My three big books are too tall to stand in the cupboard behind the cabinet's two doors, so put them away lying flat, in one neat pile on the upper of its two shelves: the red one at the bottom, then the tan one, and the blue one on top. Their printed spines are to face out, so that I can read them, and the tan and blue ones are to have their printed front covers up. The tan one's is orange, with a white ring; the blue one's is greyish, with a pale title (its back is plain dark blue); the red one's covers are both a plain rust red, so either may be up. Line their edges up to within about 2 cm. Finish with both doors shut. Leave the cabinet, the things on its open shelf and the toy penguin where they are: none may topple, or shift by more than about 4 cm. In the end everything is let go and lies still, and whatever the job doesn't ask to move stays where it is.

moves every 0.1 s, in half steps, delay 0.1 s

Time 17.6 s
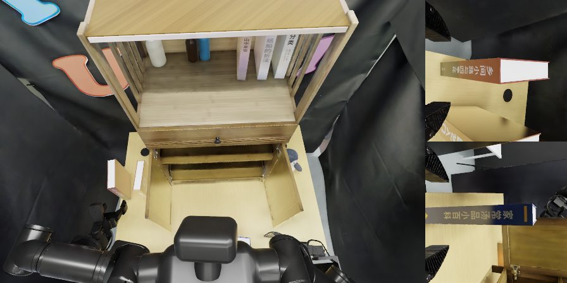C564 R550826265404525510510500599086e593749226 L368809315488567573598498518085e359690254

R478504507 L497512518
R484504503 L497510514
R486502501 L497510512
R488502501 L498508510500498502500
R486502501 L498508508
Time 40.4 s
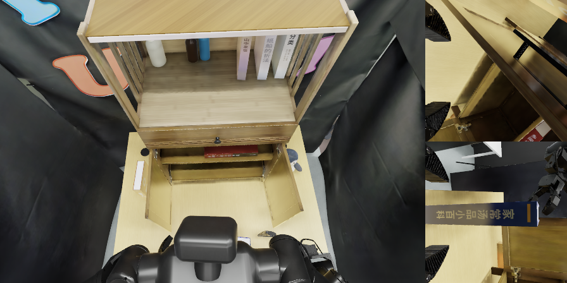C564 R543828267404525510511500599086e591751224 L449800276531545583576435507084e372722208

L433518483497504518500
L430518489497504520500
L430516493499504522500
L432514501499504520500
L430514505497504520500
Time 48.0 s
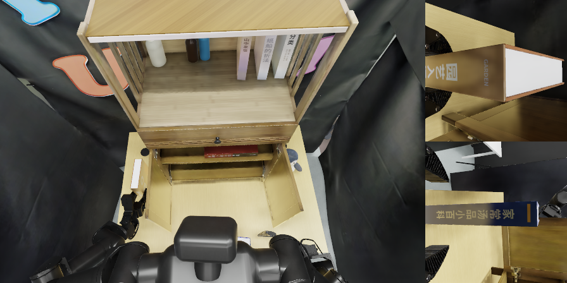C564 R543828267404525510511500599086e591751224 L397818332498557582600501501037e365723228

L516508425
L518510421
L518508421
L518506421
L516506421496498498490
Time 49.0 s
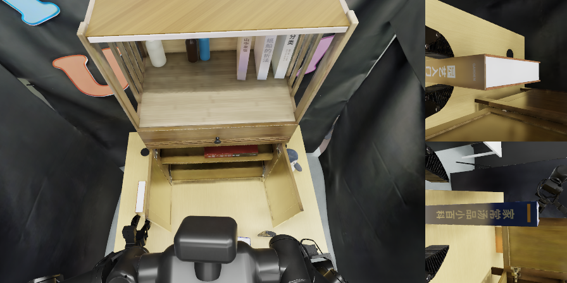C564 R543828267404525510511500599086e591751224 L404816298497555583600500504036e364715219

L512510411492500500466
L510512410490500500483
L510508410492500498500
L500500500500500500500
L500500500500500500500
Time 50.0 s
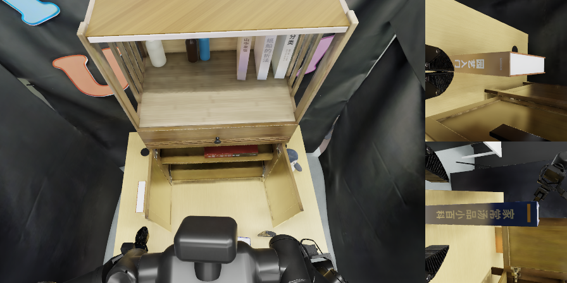C564 R543828267404525510511500599086e591751224 L408813284499555584600497503000e365713215

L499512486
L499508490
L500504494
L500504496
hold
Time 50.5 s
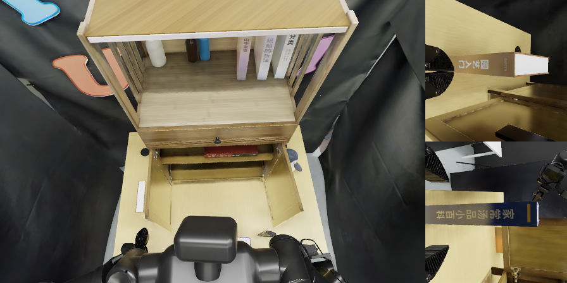C564 R543828267404525510511500599086e591751224 L407815282499556583600497503000e365713215

hold
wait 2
L500496502500500500540
L500492502500500500540
L500492502500500500540
L500496502500500500540
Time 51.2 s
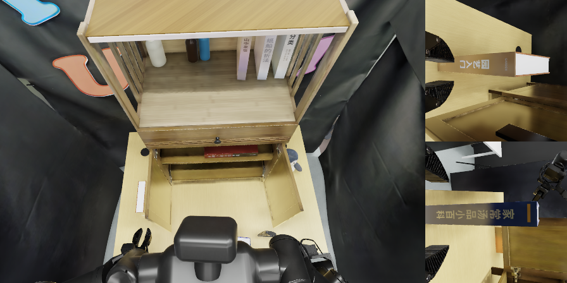C564 R543828267404525510511500599086e591751224 L408814282499557582600497503032e365712215

L487506513498498504540
L475516525494494508536
L480524543496496506521
L493530554500500502510
L495532558
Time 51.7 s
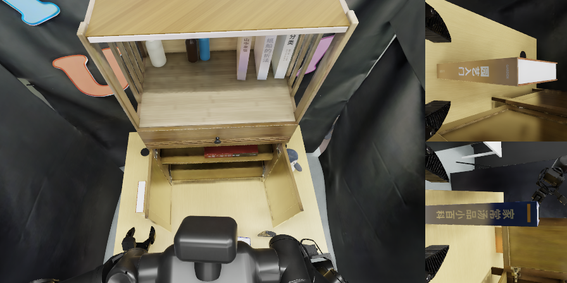C564 R543828267404525510511500599086e591751224 L404819287495560580600501506083e365714217

L495534560
L495534560
L495534558
L496518536e516530491
L497510526
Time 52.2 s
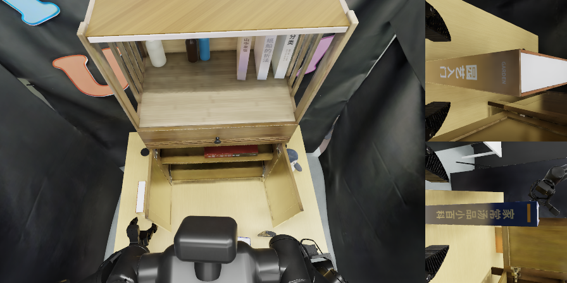C564 R543828267404525510511500599086e591751224 L404828300495560580600501505085e369724215

L497514526
L497508520502498500460
L498502508502498500460
L500500500500500500460
L500498502500500500460
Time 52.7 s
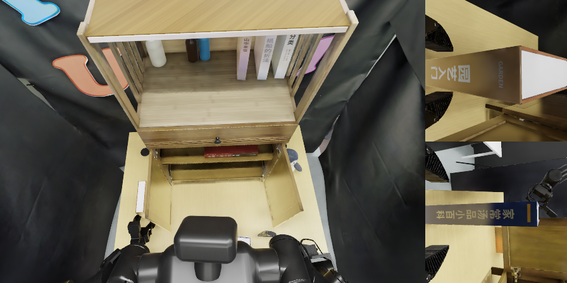C564 R543828267404525510511500599086e591751224 L403830304494559580600501506052e371727214

L500498502500500500460
L498498502500500500465
L498498502500500500464
L498498502500500502464
L498500500
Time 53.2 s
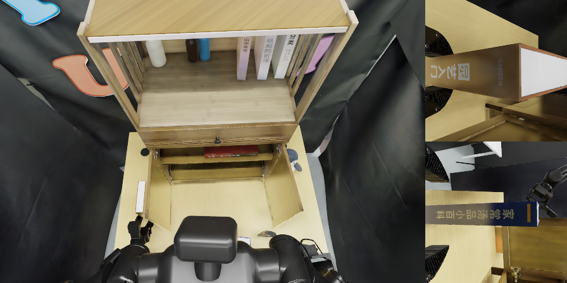C564 R543828267404525510511500599086e591751224 L403830304495559580600501506037e371727214

hold
L500484502
L500466502
L502448504
L506436508
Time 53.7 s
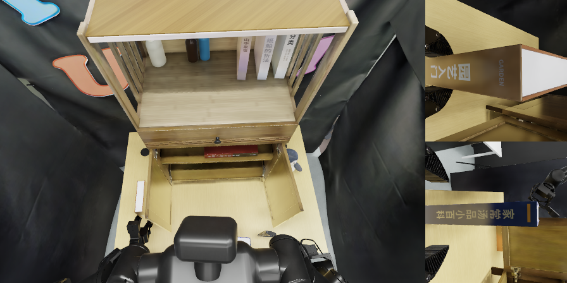C564 R543828267404525510511500599086e591751224 L402827303493561579600502507037e369724215

L507456510
L508482506
L504494504
L504492506
L504492506
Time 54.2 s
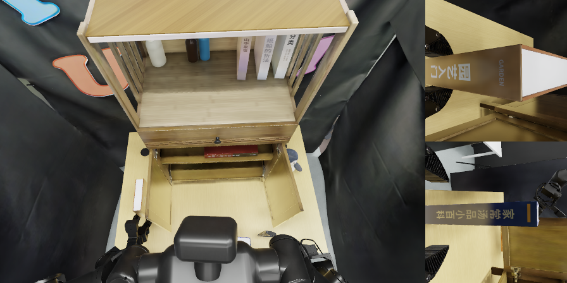C564 R543828267404525510511500599086e591751224 L403821303494560579600502507037e365718219

L504492506
L504494506
L504496504
L502496504
hold
hold
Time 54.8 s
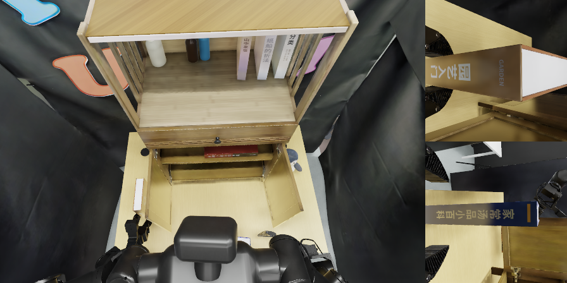C564 R543828267404525510511500599086e591751224 L403820304494560580600502506037e366719218

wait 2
L500514500
L500528500
L500542496
L498546498
L498536498
L498524500
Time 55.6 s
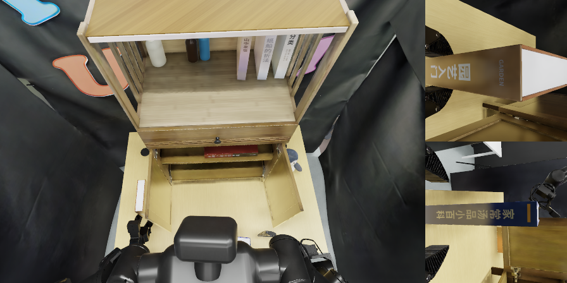C564 R543828267404525510511500599086e591751224 L403828304494559580600501506037e370725215

L500512500500500500520
L500506498500500500520
L500506496500500500518
L500512490496500500508
L501512488
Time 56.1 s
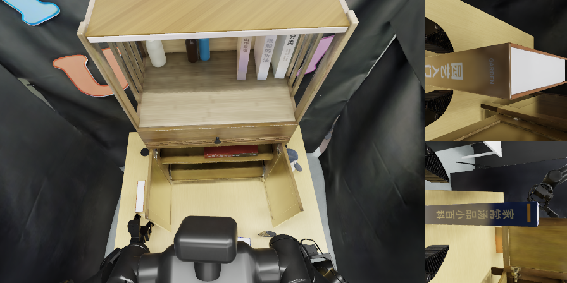C564 R543828267404525510511500599086e591751224 L403828306494557582600501507054e371727214

L501512488
L498508492
L498506494
L500498506
L499492516
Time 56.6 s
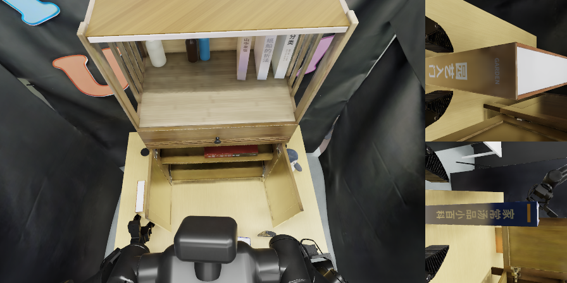C564 R543828267404525510511500599086e591751224 L403830305494559581600501506055e371727214

L499490516502500500460
L498494508502500500460
L500498502500500500460
L500498502500500500464
L500498502500500500464
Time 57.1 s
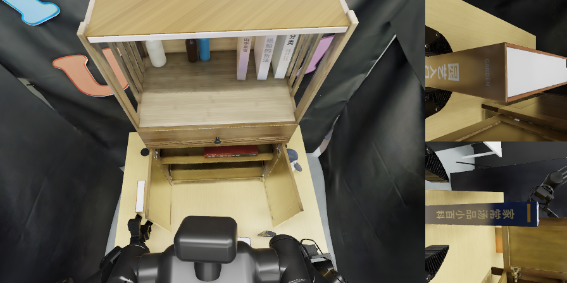C564 R543828267404525510511500599086e591751224 L403829307494559581600501506037e370726215

L500498502500500500464
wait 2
L500484502
L500466500
L502448504
L501436510
L504458508e486472507
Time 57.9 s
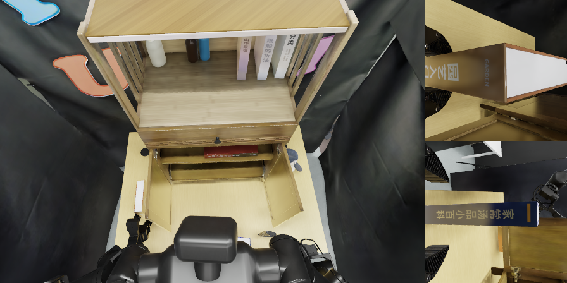C564 R543828267404525510511500599086e591751224 L403822306494560579600502506037e367721217

L504482506e500494494
L500494502
L500492506
L502492508
L502492508
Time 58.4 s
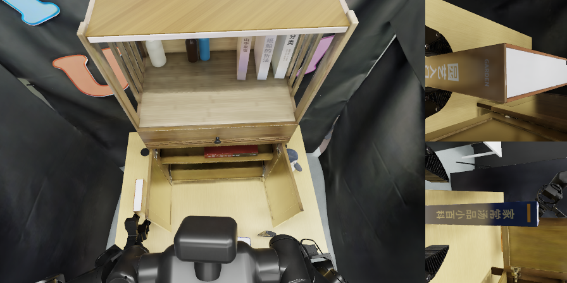C564 R543828267404525510511500599086e591751224 L403820306494560579600502506037e365718218

L502494508
L502496506
hold
hold
hold
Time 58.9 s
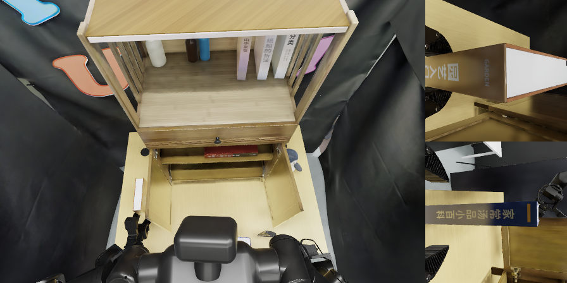C564 R543828267404525510511500599086e591751224 L403819307494559580600501506037e365718218

L503498480
L508496460500496502490
L511498436496494502490
L516496425496494500490
L514496423
L514496423496496500490
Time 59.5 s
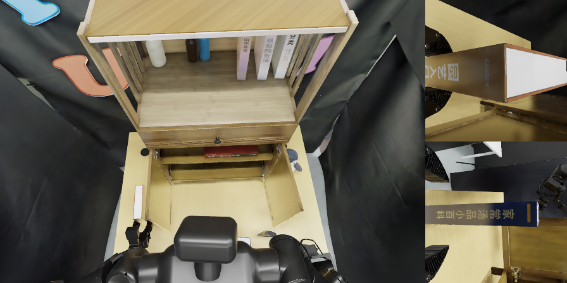C564 R543828267404525510511500599086e591751224 L405816295491559580600502509037e366716214

L512494422494494500490
L514492423494496500490
L514488425494496500490e512478463
L514488423494496500490e514478459
L512488424496496500490
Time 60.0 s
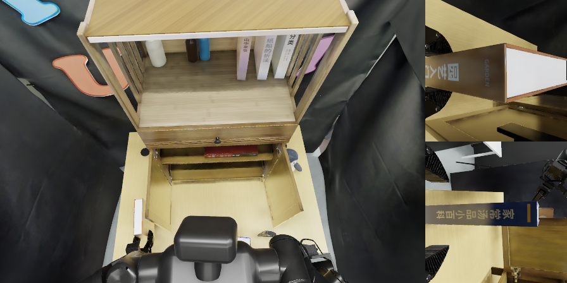C564 R543828267404525510511500599086e591751224 L409813277488561578599503513037e368711208

L514486427
L516484423494498498490
L516486423494498498490
L522482427
L526480427496500498490
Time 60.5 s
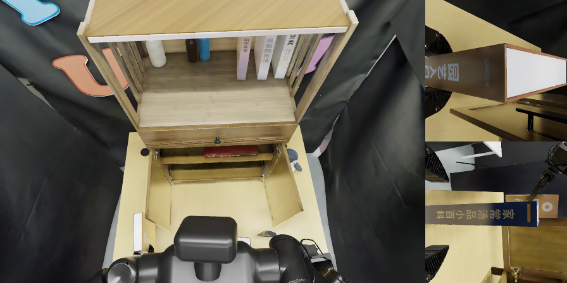C564 R543828267404525510511500599086e591751224 L413808261488562578599502515037e370706201

L528482429494502496490
L533480434496504496490
L541478438498506496490e524476463
L543478442498506496490e526476463
L547478450498508496490
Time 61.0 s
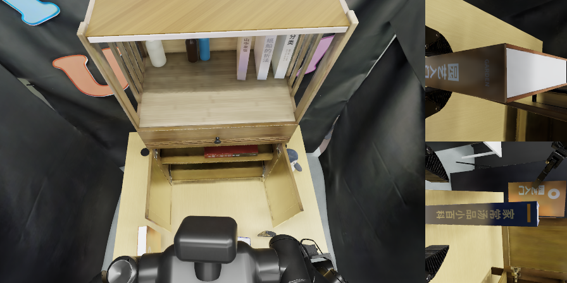C564 R543828267404525510511500599086e591751224 L422801246493562578599498511037e375701194

L554476459500510494490
L562476471502510492490
L563476479504512490490
L564478497507512488490
L566480509507512488490
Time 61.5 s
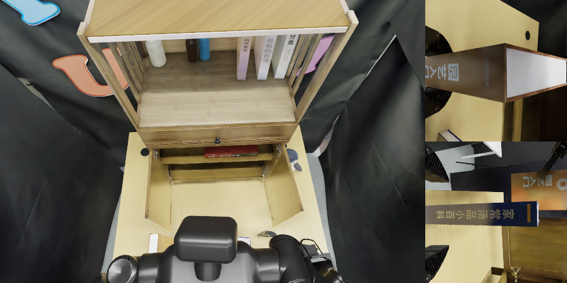C564 R543828267404525510511500599086e591751224 L436795240505559581600491501037e379699189

L561480525509512488490e510506491
L556480537509510486490e508510492
L546482546509508486490
L543482552509506484490
L539482556509506484490
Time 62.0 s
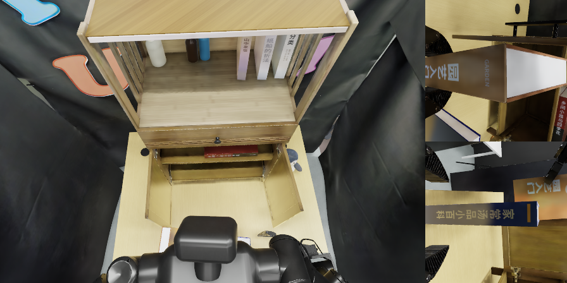C564 R543828267404525510511500599086e591751224 L450790249518551584598480491037e380703188

L535482558509506484490
L533482560509506484490
L533482562509506484490
L533482562509506482490
L533480562509504482490e506530504
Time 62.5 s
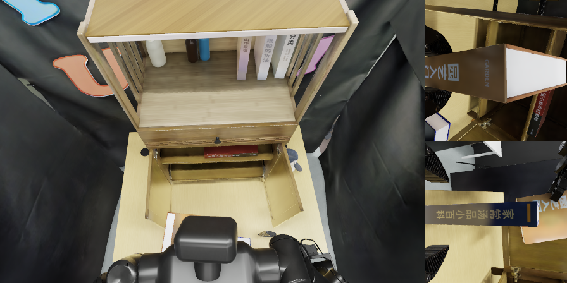C564 R543828267404525510511500599086e591751224 L458785265529540587593468484037e379710191

L533478560507504482490e510530502
L533476560507504480490
L537474558507506478490
L541474556507506478490
L545472552505506478490
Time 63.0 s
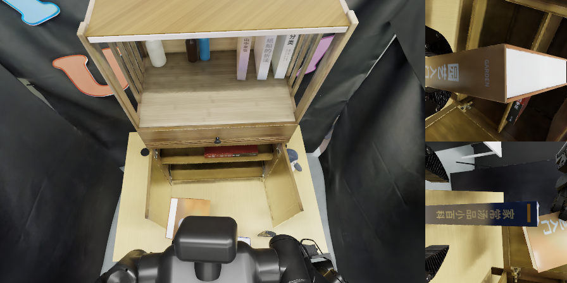C564 R543828267404525510511500599086e591751224 L467780280539529587586453477037e381719193

L548472550505506476490
L552468547505506474490
L552468545503506474490
L554466545501508474490
L554466545501508474490e534544504
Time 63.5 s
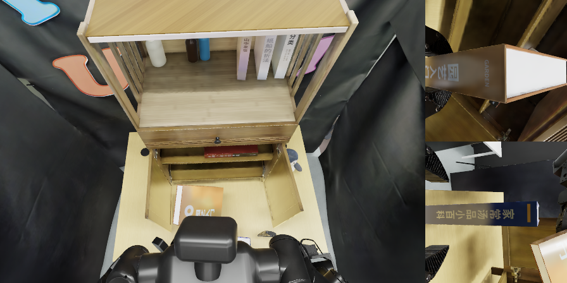C564 R543828267404525510511500599086e591751224 L478774293548517586573437472037e385731196

L552462543501506474490e538544504
L548462542499504474490
L550458545499506474490
L550458545497506474490
L546454544497504472490
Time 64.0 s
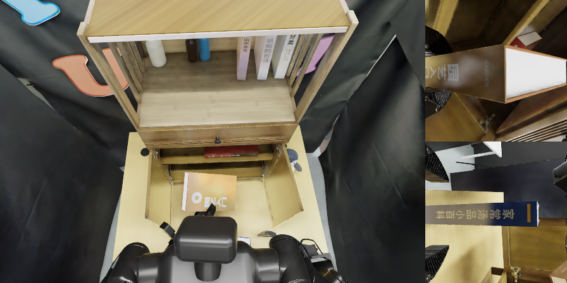C564 R543828267404525510511500599086e591751224 L490766304555507583556423470037e394742199

L546452542495504472490
L544454544493504474490
L542454548493504474490
L540454550491504474490
L540456550491504474490
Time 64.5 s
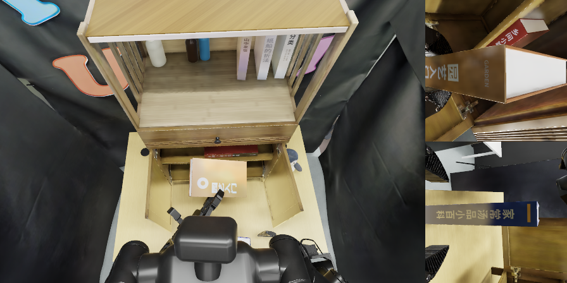C564 R543828267404525510511500599086e591751224 L500757317557500582536410475037e403753206

L537460552491502476490e559538529
L535466556489502475490e562538533
L533472560487502477490
L531476562487502479490
L533480560487502479490
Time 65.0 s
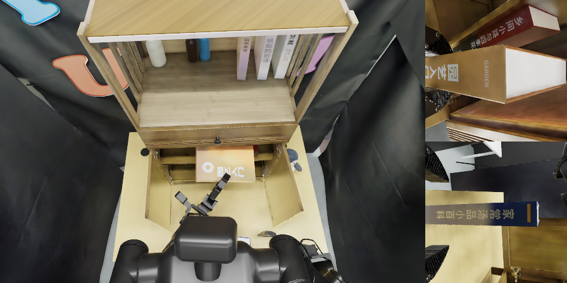C564 R543828267404525510511500599086e591751224 L508750332557498582516402487037e416762215

L533484562485500481490
L522488535493502490490e509516553
L519492529494502492490e495512554
L524502533492502492490
L526498533492502492490
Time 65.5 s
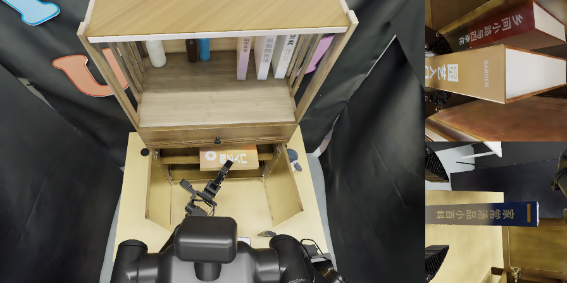C564 R543828267404525510511500599086e591751224 L512749345555501583505400498037e423767227

L517494517496502494490e496504538
L511498515e482502539
L513502513
L513502511
L511500511
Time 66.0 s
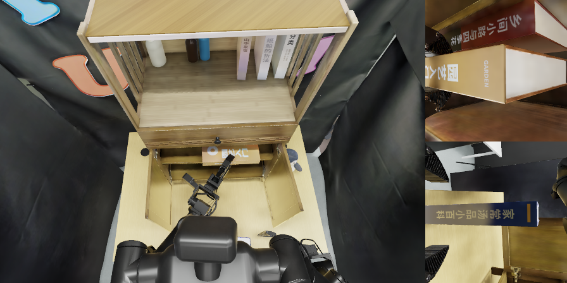C564 R543828267404525510511500599086e591751224 L513751351555502584502400501037e424768236

L512498509500502498490e484500533
L512494507e480498535
L514498503
L512500503
L510500504500504498490
